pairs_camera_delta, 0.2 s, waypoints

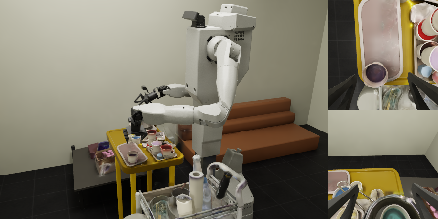R -194 -44 2193, -88 45 -16, -33 -33 89, 89. L -178 184 1814, -12 78 62, 94 -11 33, 88. Camera 937, 0 -94 -34

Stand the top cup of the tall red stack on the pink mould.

R: position x=+0 y=+0 z=+0 grip=+1 | L: position x=+28 y=-44 z=+34 rotation rx=+0.0 ry=+0.2 rz=+0.3 grip=+2
